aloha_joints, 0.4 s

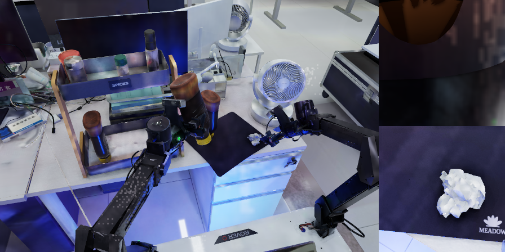R joints -5 77 50 -22 -25 -20, 356 -256 118, 59 36 -72, 46 -89 -7, 88. L joints -29 62 49 13 18 -19, 308 69 327, 67 -74 -2, -69 -63 35, 56. Camera -286 236 867, 71 -17 -69, -24 -97 0
[-0.513, 1.088, 0.861, 0.231, 0.322, -0.334, 0.64, -0.087, 1.346, 0.870, -0.384, -0.432, -0.352, 1.00]

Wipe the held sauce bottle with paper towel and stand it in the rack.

[-0.520, 1.083, 0.848, 0.255, 0.290, -0.329, 0.18, -0.084, 1.373, 0.847, -0.332, -0.342, -0.337, 1.00]
